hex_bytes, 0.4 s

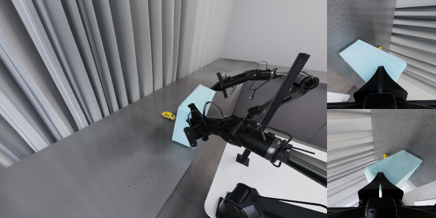R 292 324 704, -89 45 11, 41 87 -28, 0. L 114 344 423, -37 48 79, -43 -85 31, 0. Camera 533, 0 55 83, 100 0 0

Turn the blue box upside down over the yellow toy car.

7D18068287ED7F07FDFFF7CF80C8267DD7D87FFFFF
